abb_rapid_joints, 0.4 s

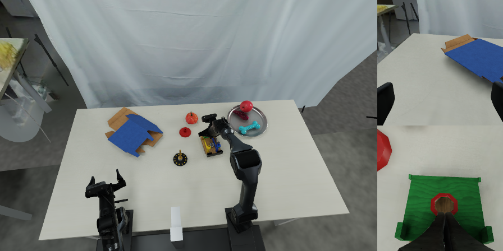R joints -14 114 -78 0 39 0, 441 -178 84, 34 7 -94, 22 -98 0, 0. L joints 14 1 -1 -1 21 2, 170 334 170, 92 30 -25, 31 -95 -2, 100. Camera -149 -11 1054, 56 -4 -83, -3 -100 3
T_ROB_R: MoveAbsJ [-13.9,113.7,-77.7,-0.3,39.3,0.1], vmax, fine, tool0;
T_ROB_R: g_MoveTo 0.0;
T_ROB_L: MoveAbsJ [13.5,1.5,-1.4,-0.6,20.6,1.9], vmax, fine, tool0;
T_ROB_L: g_MoveTo 99.8;

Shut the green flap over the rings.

T_ROB_R: MoveAbsJ [-13.8,114.4,-74.9,-0.2,36.7,0.1], vmax, fine, tool0;
